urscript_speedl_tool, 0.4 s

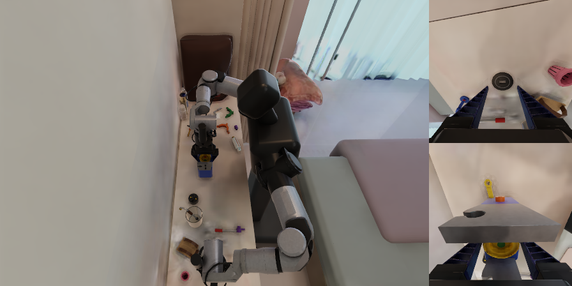R -50 1033 672, 0 100 1, 100 0 0, 76. L -4 1090 152, 0 100 1, -100 0 7, 70. Camera 1118, 0 79 61, 100 0 0

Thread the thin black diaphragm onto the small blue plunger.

speedl(in_tool([0.000, 0.000, 0.000, 0.00, 0.00, 0.00]), a=5) # right
rq_move(169) # right
speedl(in_tool([0.000, 0.001, 0.033, 0.00, 0.00, 0.00]), a=5) # left
rq_move(86) # left
